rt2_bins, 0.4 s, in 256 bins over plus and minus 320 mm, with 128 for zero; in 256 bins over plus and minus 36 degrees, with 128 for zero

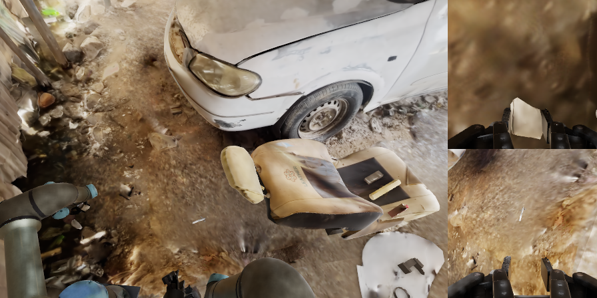R 115 115 205, 65 12 -75, -60 -53 -61, 40. L 537 852 -230, 12 -11 -99, -96 25 -14, 39. Camera -51 -57 1171, 63 4 -78, 7 -100 0

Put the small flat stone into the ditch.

0 128 128 128 128 128 128 138 128 128 126 128 128 128 175
